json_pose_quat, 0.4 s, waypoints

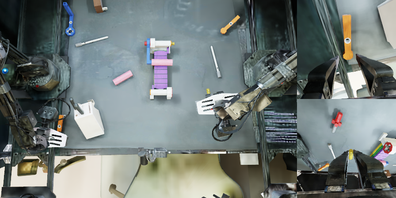R -117 -198 123, 34 4 -94, -17 99 -2, 9. L -253 406 40, 13 -3 -99, -19 -98 0, 39. Camera -291 28 1039, 18 1 -98, -1 -100 -1
{"right": {"position": [-0.117, -0.198, 0.123], "rotation": [0.173, -0.084, 0.981, 0.006], "gripper": 0.009}, "left": {"position": [-0.253, 0.406, 0.040], "rotation": [0.008, 0.993, -0.095, 0.066], "gripper": 0.039}}

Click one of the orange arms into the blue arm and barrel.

{"right": {"position": [-0.134, -0.093, 0.139], "rotation": [0.169, -0.224, 0.959, 0.038], "gripper": 0.000}, "left": {"position": [-0.250, 0.404, 0.030], "rotation": [0.007, 0.993, -0.093, 0.069]}}
